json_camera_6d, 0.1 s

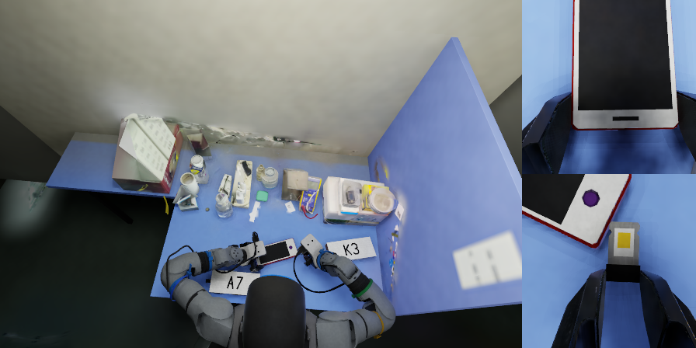R 173 298 966, -31 11 94, 77 -56 32, 23. L -5 311 986, 60 25 76, 27 83 -48, 69. Camera 1026, 2 -50 -87
{"right": {"position": [0.173, 0.298, 0.966], "rotation": [-0.563, -0.822, -0.089, 0.766, -0.559, 0.316], "gripper": 0.023}, "left": {"position": [-0.005, 0.311, 0.986], "rotation": [0.756, -0.494, -0.430, 0.269, 0.833, -0.483], "gripper": 0.069}}

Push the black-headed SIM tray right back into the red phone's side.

{"right": {"position": [0.165, 0.311, 0.956], "rotation": [-0.466, -0.882, -0.070, 0.841, -0.466, 0.275], "gripper": 0.013}, "left": {"position": [-0.005, 0.311, 0.986], "rotation": [0.756, -0.494, -0.430, 0.269, 0.833, -0.483], "gripper": 0.058}}
